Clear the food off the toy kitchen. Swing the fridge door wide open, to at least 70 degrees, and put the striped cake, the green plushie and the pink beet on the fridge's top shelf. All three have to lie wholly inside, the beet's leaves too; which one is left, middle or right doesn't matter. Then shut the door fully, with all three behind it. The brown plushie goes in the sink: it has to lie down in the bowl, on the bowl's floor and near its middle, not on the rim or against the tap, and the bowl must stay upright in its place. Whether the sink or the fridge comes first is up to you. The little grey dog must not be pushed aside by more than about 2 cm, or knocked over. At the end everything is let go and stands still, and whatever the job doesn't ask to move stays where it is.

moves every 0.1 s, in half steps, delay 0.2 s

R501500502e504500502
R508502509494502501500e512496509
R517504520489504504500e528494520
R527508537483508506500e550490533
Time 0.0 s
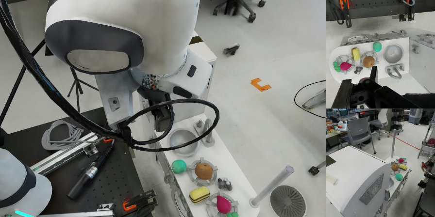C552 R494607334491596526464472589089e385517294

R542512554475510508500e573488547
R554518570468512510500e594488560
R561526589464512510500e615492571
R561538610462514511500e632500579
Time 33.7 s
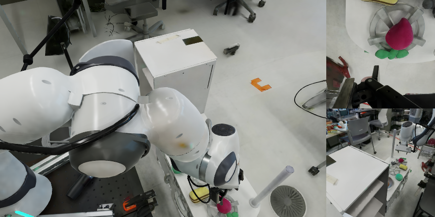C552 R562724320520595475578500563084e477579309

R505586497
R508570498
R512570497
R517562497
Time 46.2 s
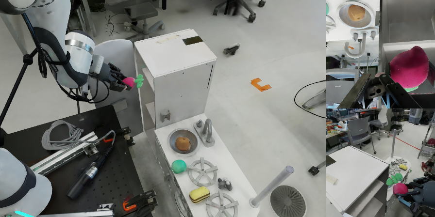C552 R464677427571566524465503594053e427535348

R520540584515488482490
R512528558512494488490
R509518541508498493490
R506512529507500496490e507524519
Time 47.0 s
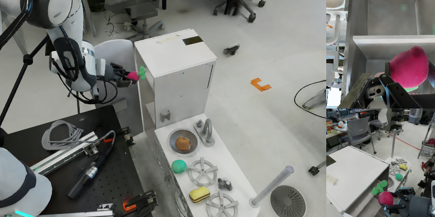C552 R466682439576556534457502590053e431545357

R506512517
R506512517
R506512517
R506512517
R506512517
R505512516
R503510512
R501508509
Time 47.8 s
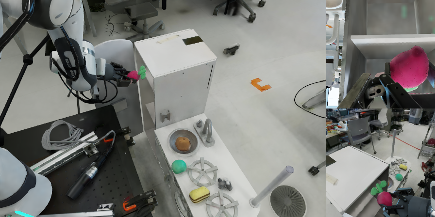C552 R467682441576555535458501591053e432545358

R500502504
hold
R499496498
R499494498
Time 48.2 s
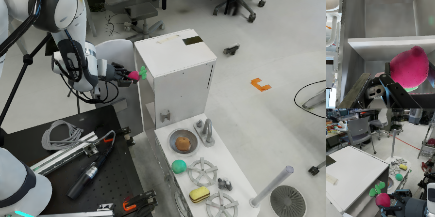C552 R467684442576555535458500591053e433547359

R498494497
R498494497
R498494497
R498494497
R498494497
R498494497
R516498507501498495490
R534502514504498491490
R559510525505500485490
R579522534507500484490
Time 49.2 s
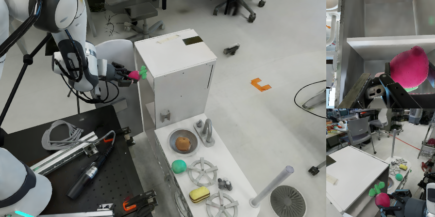C552 R468683443577553536458500591053e433548359

R585530540507500484490e547566521
R588534545506500487490e554572516
R590538544504502491490
R591538543503502493490
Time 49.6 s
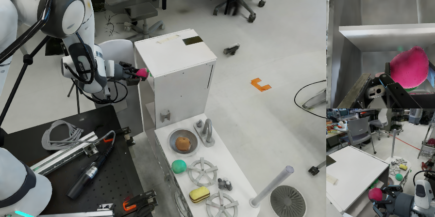C552 R479684447581544539457500590053e437553361

R589536542
R580534540e548566502
R570532535e546560498
R551530527
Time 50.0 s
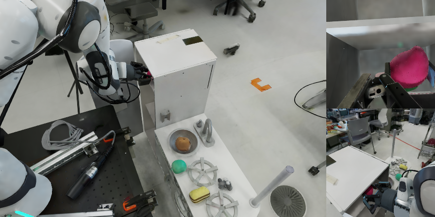C552 R492687453583540539458498591053e443561362

R541530522
R531530521495498503490
R524528521495498503490
R522526517495498503490e526536493
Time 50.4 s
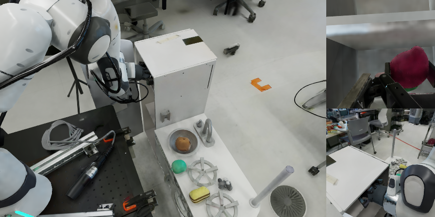C552 R499689455584539538459499591053e447566362

R521526515495496503490e527534491
R518522510495496503490
R520522509495498503490
R517522509495498503490
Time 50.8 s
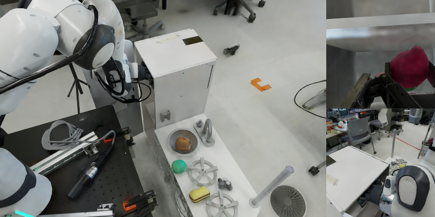C552 R501691457584539539458498591053e448570362

R514520512495498503490
R511518510493498504490
R507516508493498504490e515518493
R504514507493496504490
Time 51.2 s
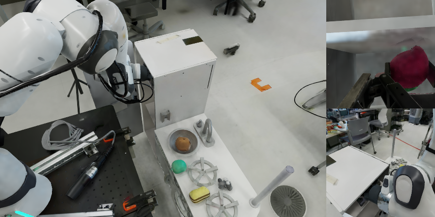C552 R504692458584538538459498591052e450572362

R503514505493496504490
R504512502495496503490
R504512502495498503490
R502512503495498503490
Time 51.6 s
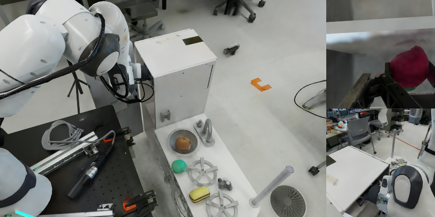C552 R504693458584539539459499591052e451573361

R502510503495498503490
R501510502495498503490
R501510502495498503490
R503510501495498503490
R503510501495498503490
R503510501495498503490
R503510501495498503490
R503510501495498503490
R501510502495498503524
R501508502497498502524
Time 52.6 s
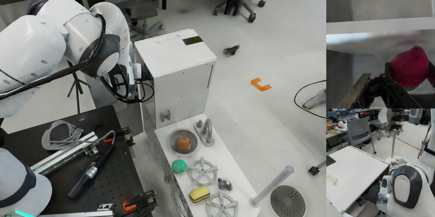C552 R504693458584539538458499591052e451574361

R501506502497498502524
R499504503498498501517
R499502503499500503508
hold
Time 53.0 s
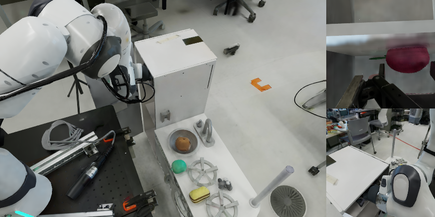C552 R504694458583540538458500591076e452574361

hold
hold
R497504499
R497504499
hold
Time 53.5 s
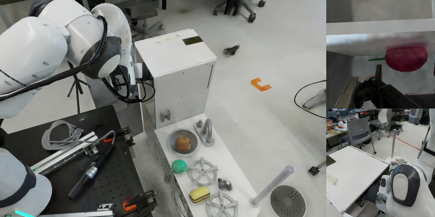C552 R504694459583541539458500591077e452574361

hold
R481494492
R465488484
R428476466497500502500
R400462446498502504500
R377442424494504506500
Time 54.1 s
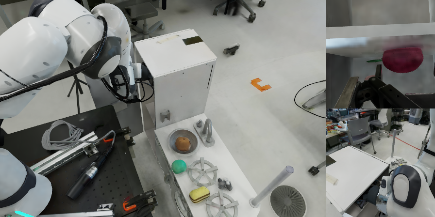C552 R501695459582542540457499590077e451573361

R367426410493506509500e473388463
R371414393492510514500e471374448
R378412379490514518500
R409414352484520528500
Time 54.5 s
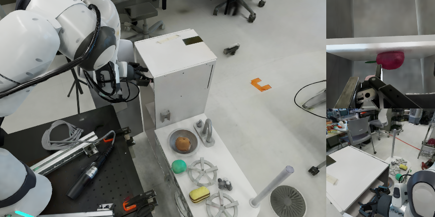C552 R481691454578550538458498591077e449564358

R435414334481526535500
R475422314478530546500
R506428300479532550500
R542448295482526551500
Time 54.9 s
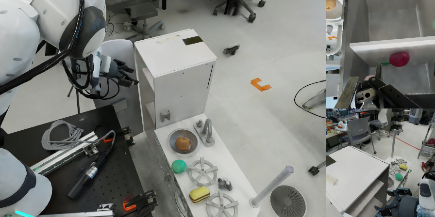C552 R467682437570567525469498595077e447549347

R563466294482520548500
R576486300483514545500
R582500311485510544500
R582516322487506540500e503476400
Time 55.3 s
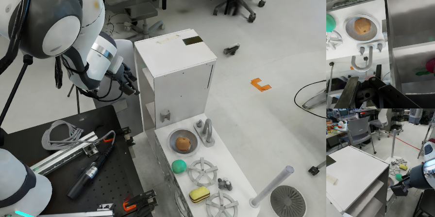C552 R476676413550586512479498598077e446536328

R583528331489502539500
R579544340489500537500
R575558350488498535500
R573574361489494532500
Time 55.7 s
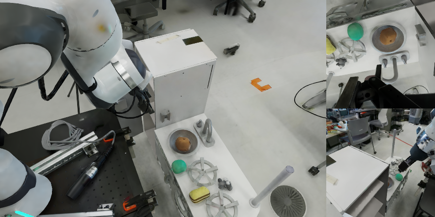C552 R492679389532595508480499598077e448534312

R574586374491492531500
R577596384494490529500
R577604388495490526500
R577612391496490524500
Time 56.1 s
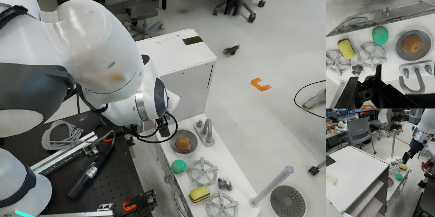C552 R506688368518598504475501597077e455540300

R576618394493488523500
R576622394492488521500
R577624395489488521500
R574618402491488520500
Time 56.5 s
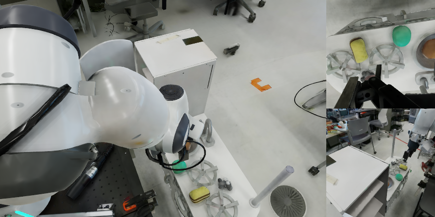C552 R519701352509599504468499595077e464553289

R570614407491488520500
R559598420491490517500
R548586432490492515500
R530566449491496512500
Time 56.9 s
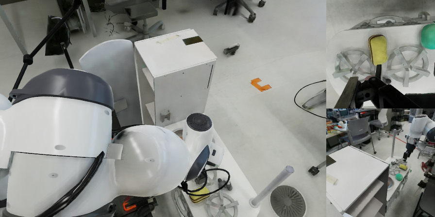C552 R532716337503600502461499592077e470568282

R517550462491498512500
R503532477492500510500
R492520484492500510500
R486512488492500510500
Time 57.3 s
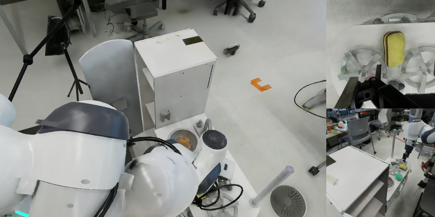C552 R538724332500600502459498591077e472577279

R482508490492502510500
R482506490492502510500
R481504492491502508500
R480504493492502507500
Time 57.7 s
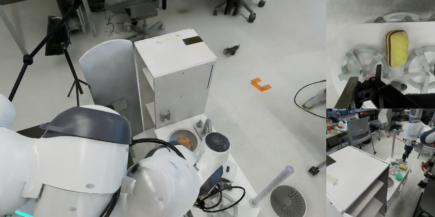C552 R538724331500600502458498591077e472579279

R480504493492502507500
R480506493492502507500
R480506493492502507500
R480506493492502507500
R480506493492502507500
R480504493492502507500
R481504495492502507500
R486502497494502506500
R489500497496502505500
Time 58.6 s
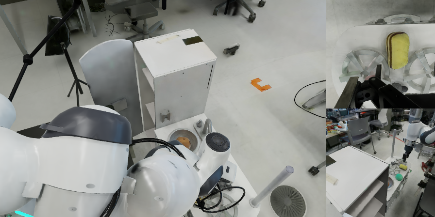C552 R538725331499600501458499591077e473579279

R491500496496502505500
R491500496
R491500496
R493500497
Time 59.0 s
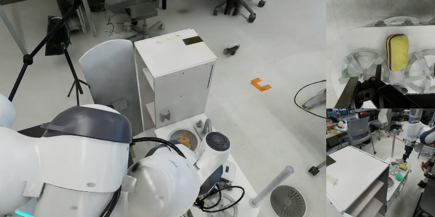C552 R537725331498600500458499591077e473579279

R493500497
R493500497
R493498497
R493498497
R495498499
R496498498
R496498498
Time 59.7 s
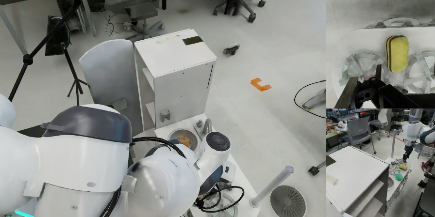C552 R536725331497600500459499591077e473579279

R496498498
R496498498
R496498498
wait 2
R501496497
R502496496
R502496496
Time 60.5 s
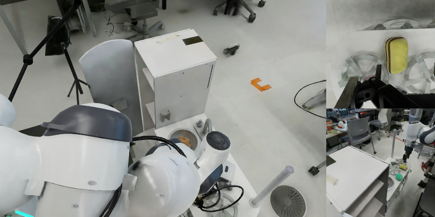C552 R536725331496600499459499591077e473579280

R501496497
R501498497
R499498498
R500518496
R500538496
R500568496
R502592499
R505582504
R509586507
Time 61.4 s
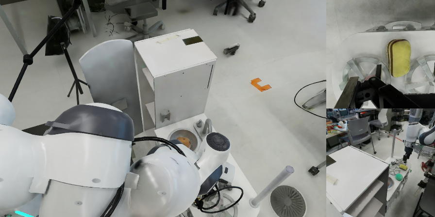C552 R535730329495600497459501591077e474582281

R514580508503500493500
R515576505505498492500
R515562505505498492500
R513556506505498492500
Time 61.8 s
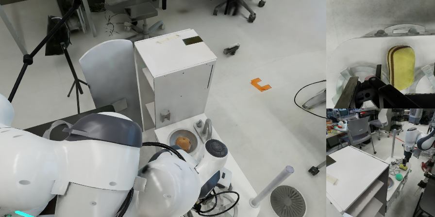C552 R534740329493600497460500592077e475589283

R513550506505498492500
R513546506502498492500
R510542505502498492500
R510540505503498493500
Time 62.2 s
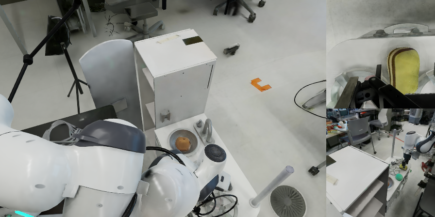C552 R535745329493600497460500592077e476594284

R510534505503498493500
R509534504503498493500
R509534504503498493500
R507534503503498493500
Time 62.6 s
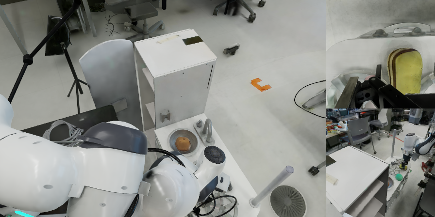C552 R535748330493600497460500592077e476597285

R508530505503496493500
R508524505505496492500
R508520505505496492500
R507518503503498493500
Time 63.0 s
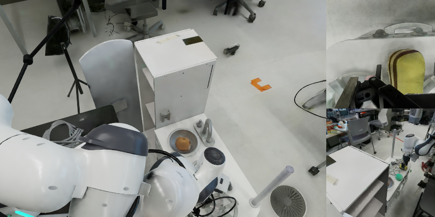C552 R535750330493600497460500592077e476599286

R505516504503498493500
R505516504503498493500
R505516504503498493500
R505516504503498493500
R505516504503498493500
R502516503503498493500
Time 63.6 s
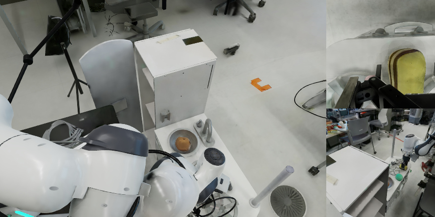C552 R536751330494600497459500591077e476600286

R501512502
R501506502
hold
R503498501
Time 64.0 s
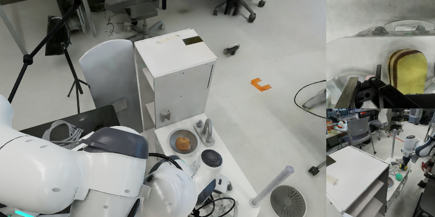C552 R536753330496600498458500591077e476601285

hold
hold
hold
hold
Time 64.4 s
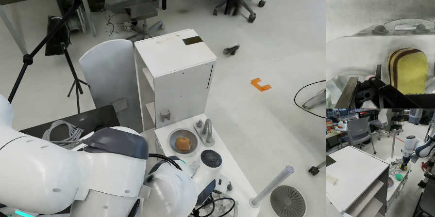C552 R536753330497600498458500591077e476602285

R498498501501500502460
R498498501501500502460
R498498501501500502460
R498498501501500502460
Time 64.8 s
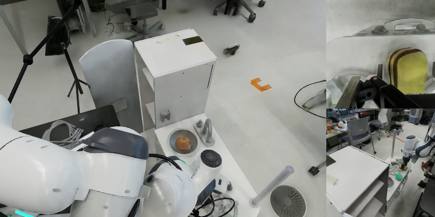C552 R536753330497600498459500591064e476602285

R498498501501500502460
R497498499501500502460
R497498499501500502460
R497498499501500502460
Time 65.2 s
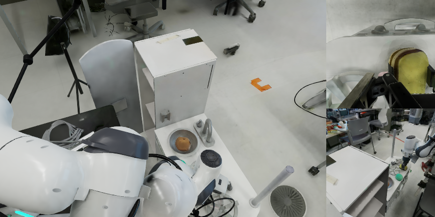C552 R536753330497600498459500591044e476602285

hold
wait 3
R498482501
R497466502
R494432501
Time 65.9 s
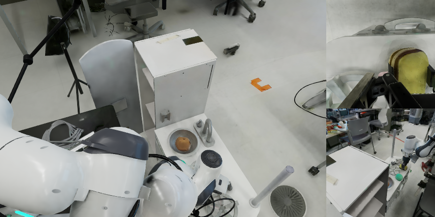C552 R537753330497600499459500591044e476601285

R490400499
R483376499496500500490
R476364498496502500490
R467376499496504500490
